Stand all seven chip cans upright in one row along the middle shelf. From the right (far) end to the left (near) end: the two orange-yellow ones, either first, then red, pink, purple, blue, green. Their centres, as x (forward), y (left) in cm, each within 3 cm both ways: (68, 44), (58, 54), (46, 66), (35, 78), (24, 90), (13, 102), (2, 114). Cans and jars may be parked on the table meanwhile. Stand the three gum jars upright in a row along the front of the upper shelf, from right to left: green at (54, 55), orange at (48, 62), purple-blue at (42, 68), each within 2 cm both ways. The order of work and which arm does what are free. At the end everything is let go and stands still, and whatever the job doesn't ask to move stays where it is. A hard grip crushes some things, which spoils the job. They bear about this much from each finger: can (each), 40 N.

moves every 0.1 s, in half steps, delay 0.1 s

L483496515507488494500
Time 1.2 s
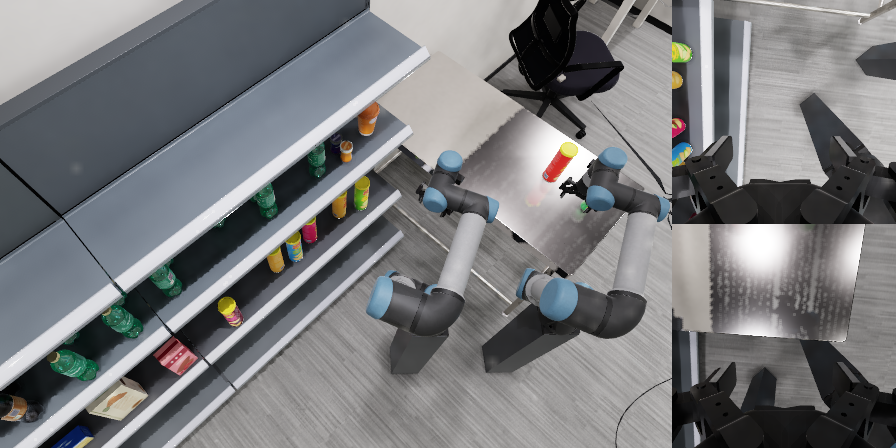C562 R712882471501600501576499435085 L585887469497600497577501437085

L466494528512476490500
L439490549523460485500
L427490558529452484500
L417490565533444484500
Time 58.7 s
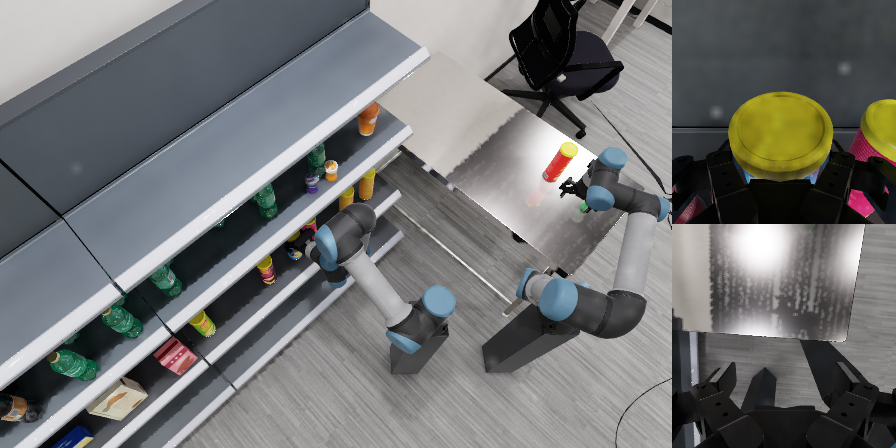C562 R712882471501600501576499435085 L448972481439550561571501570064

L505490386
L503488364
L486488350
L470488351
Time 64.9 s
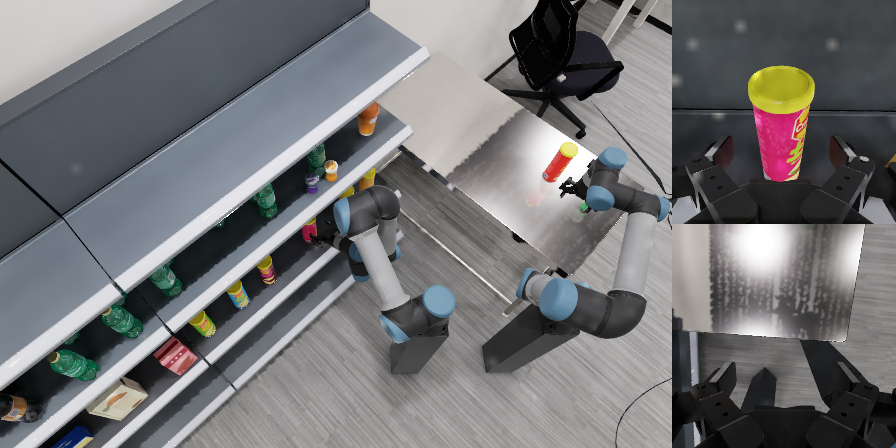C562 R712882471501600501576499435085 L473976497439550562571500570085

L440518561
L456514544
L468510532
L485504515500500500460
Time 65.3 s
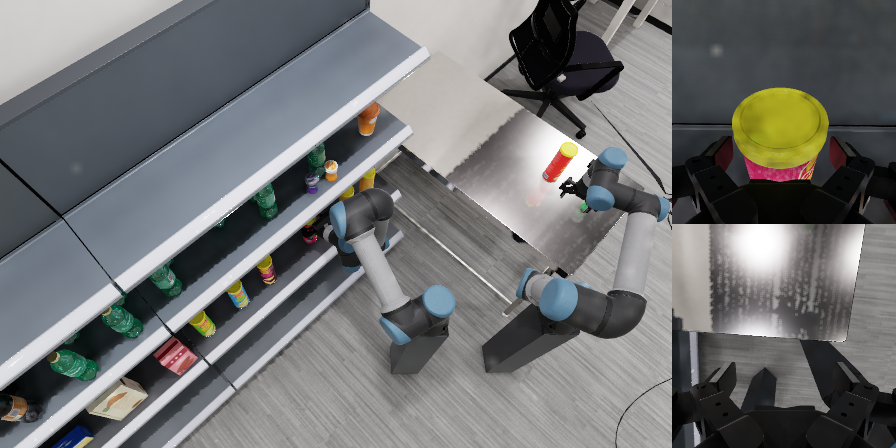C562 R712882471501600501576499435085 L464979506439550562571500570084

L493498506500500500460
L500496500500500500460
L500494500500500500460
L498486501500500500460
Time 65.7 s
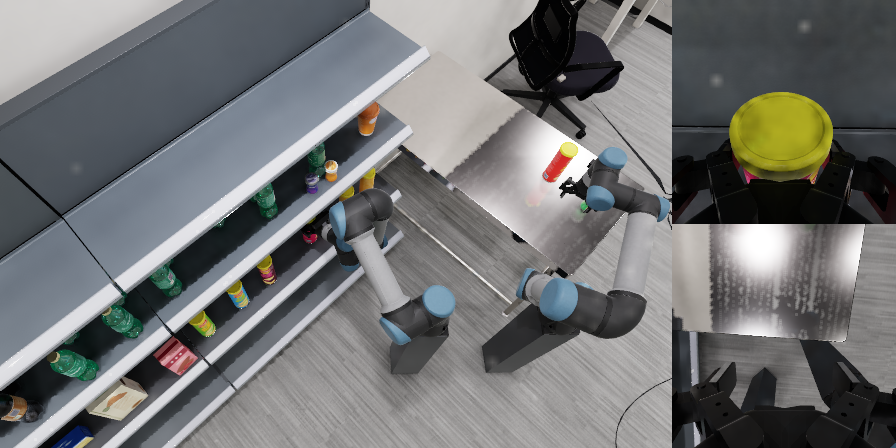C562 R712882471501600501576499435085 L464979506439550562571500570064

L498478501500500500460
L498462501501500502460
L498454501
L499464502
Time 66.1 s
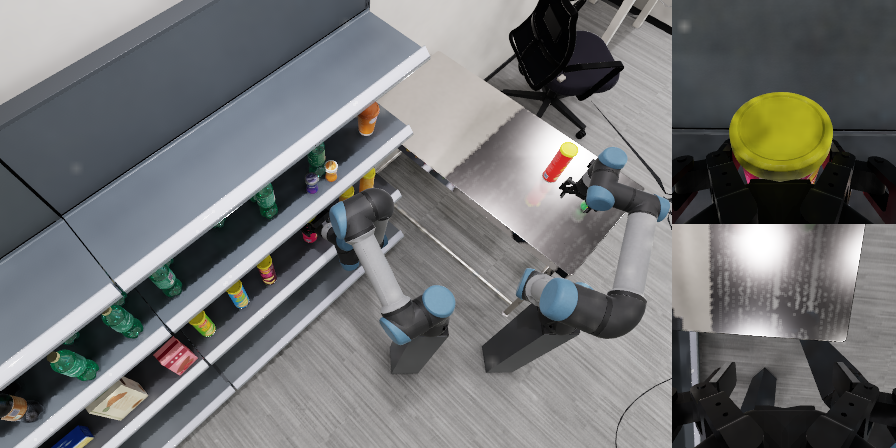C562 R712882471501600501576499435085 L464975506439550561571500570064

L499480502
L501492502
L501492502
L499492502
L499494502
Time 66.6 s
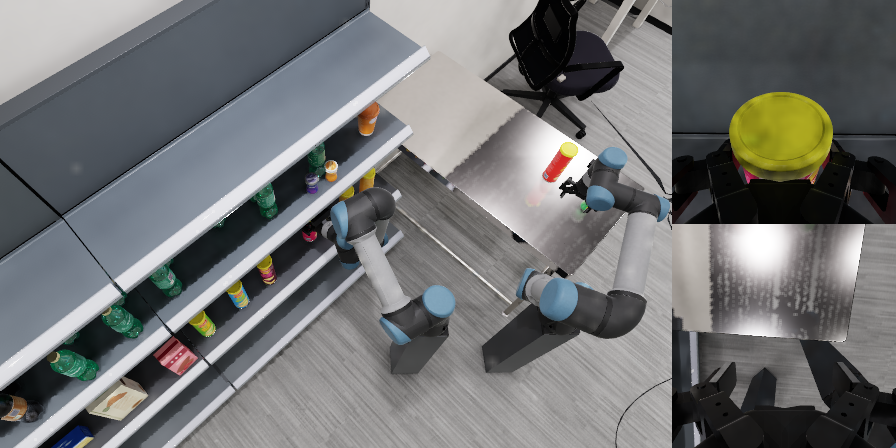C562 R712882471501600501576499435085 L464973506439550561571500570064

L501496502
hold
hold
hold
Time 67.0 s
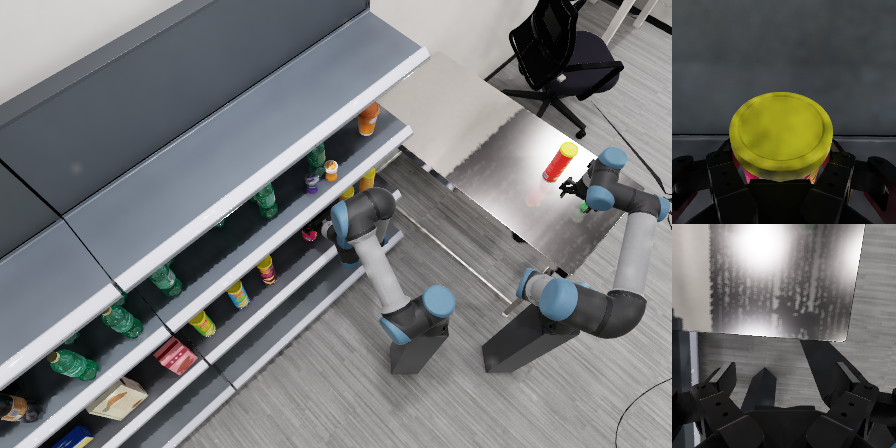C562 R712882471501600501576499435085 L464972506439550562571500570064

hold
L482498474
L466496447
L447496415
L439494403
L439500401
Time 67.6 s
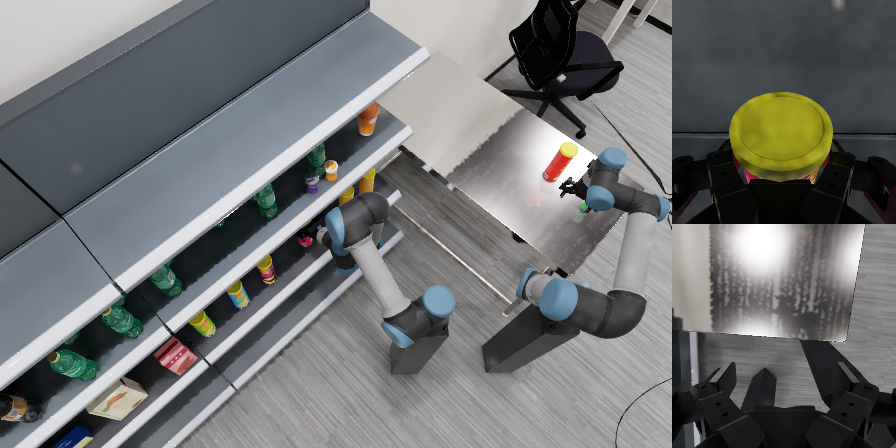C562 R712882471501600501576499435085 L456972494439550562571500570064

L443504410
L465524441
L480540466
L495542489
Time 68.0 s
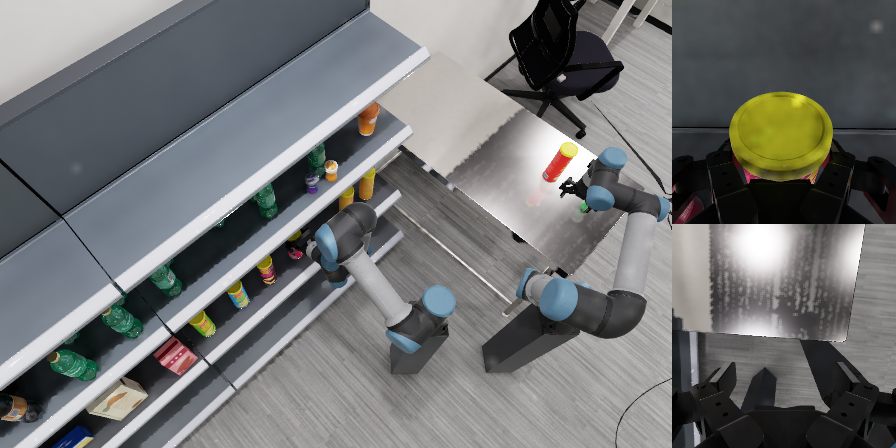C562 R712882471501600501576499435085 L448974482439549562571500570064

L498530492
L501520496
L501516498
L499512498
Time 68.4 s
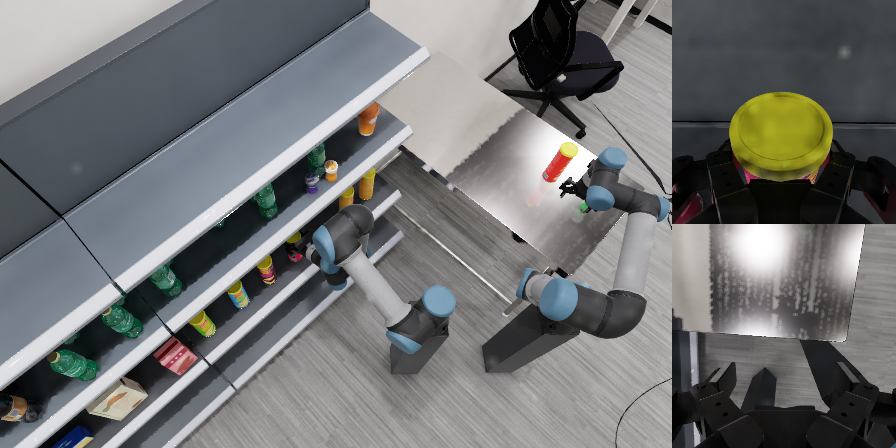C562 R712882471501600501576499435085 L448977482439549562571500570064

L499510498
L501510498
L501510498
L501508498
L499506498
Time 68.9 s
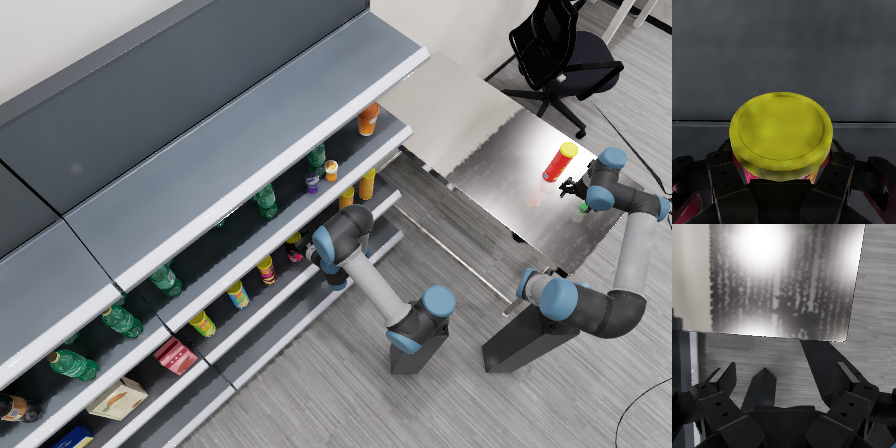C562 R712882471501600501576499435085 L448978482439550562571500570064

L499504498
hold
hold
hold
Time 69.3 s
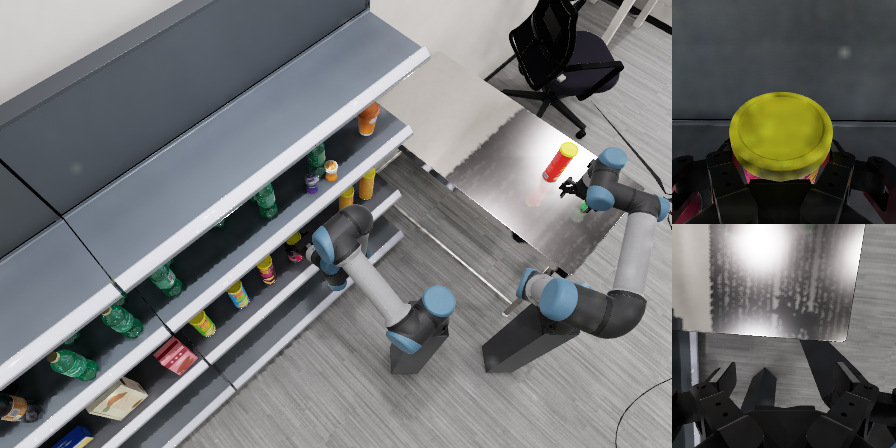C562 R712882471501600501576499435085 L448978481439550562571500570064

hold
R522516510507486496500 L500502500499502498521
R546534522512472492500 L500502500499502498521
R577558536521450488500 L500500500500500500521
R591568543525442487500 L500494500501500502515
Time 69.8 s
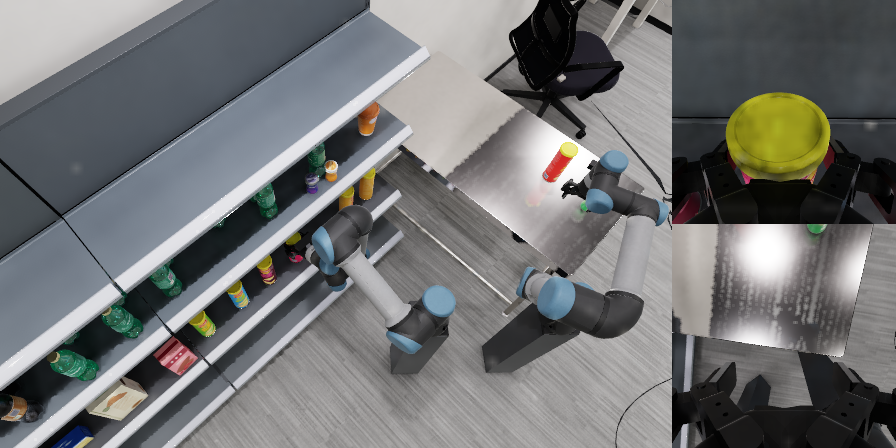C562 R719887475505600508585500447085 L448979481440550562571500570083

R601576548530434487500 L524488474
R601574548530436489500 L550484450
R601576548533436493500 L562474410
R599576547534436496500 L555470387
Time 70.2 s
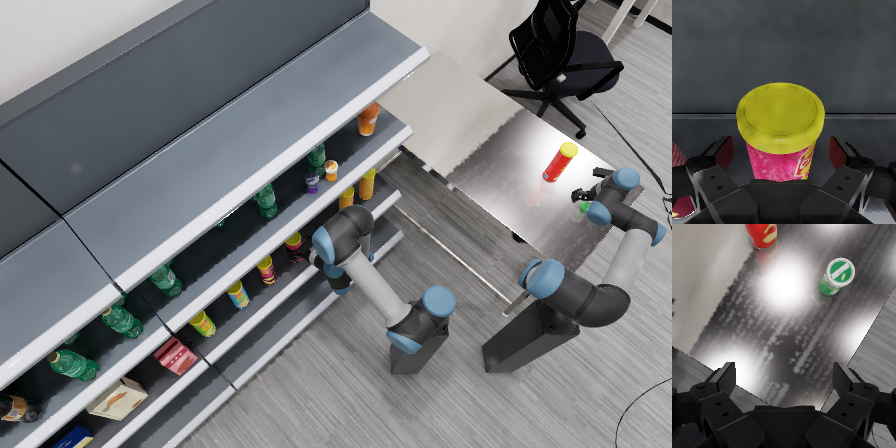C562 R737900484504595530599500486085 L455977473440550562572500570085

R599576547534434501494 L516470360
R597576547532434503494 L481474352
R599576547531436508494 L450478346
R597578547532436510500 L449480348
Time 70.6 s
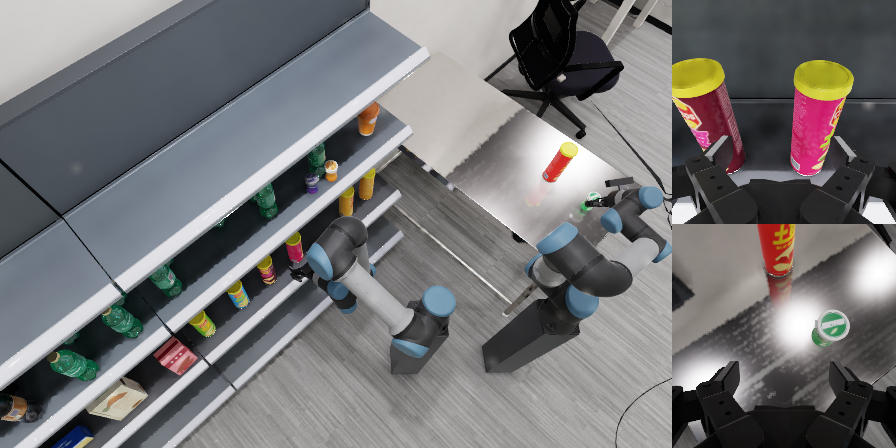C562 R755914493486587547596500527079 L454973447440550562572500570085

R599576547531436514500 L448480346
R599576547530434517500 L448478346
R588564539523442516500 L453478364
R576556534521450515500 L458480383
